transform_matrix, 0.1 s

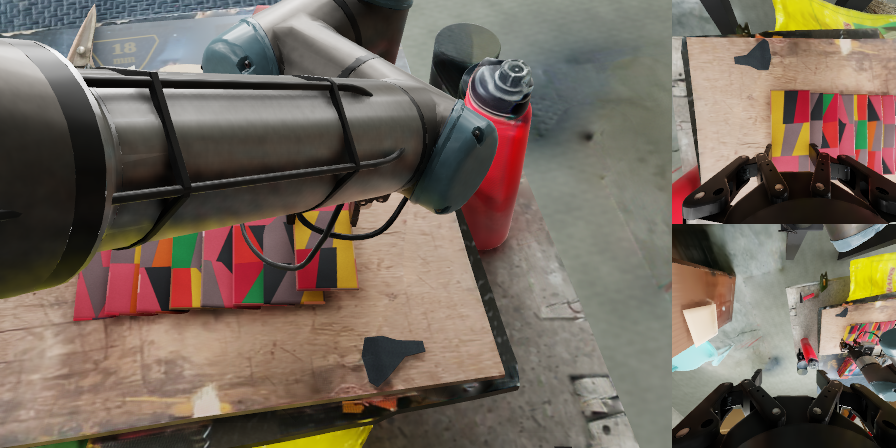R 375 -368 415, 49 0 -87, 1 100 1, 87. L 562 14 33, -1 14 -99, -7 99 14, 62. Camera 1 5 716, 63 -1 -78, -1 -100 0
right matrix: -0.874 0.012 0.486 0.375 0.015 1.000 0.002 -0.368 -0.486 0.009 -0.874 0.415; gripper: 0.087
left matrix: -0.998 -0.068 -0.011 0.562 -0.069 0.988 0.141 0.014 0.002 0.142 -0.990 0.033; gripper: 0.062

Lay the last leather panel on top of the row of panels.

left matrix: -0.998 -0.068 -0.011 0.562 -0.069 0.988 0.140 0.014 0.001 0.141 -0.990 0.030; gripper: 0.052
